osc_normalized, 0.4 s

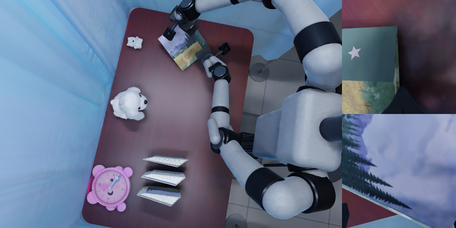R 389 -440 85, -17 -11 -98, 84 -53 -8, 90. L 284 -347 16, 21 -52 -83, -65 56 -52, 0. Camera 349 113 1085, 3 -14 -99, -98 -18 -1

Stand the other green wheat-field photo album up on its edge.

[-0.188, 0.155, 0.333, -0.039, -0.136, -0.027, -1.00, -0.027, 0.023, -0.010, 0.025, 0.011, -0.009, 1.00]
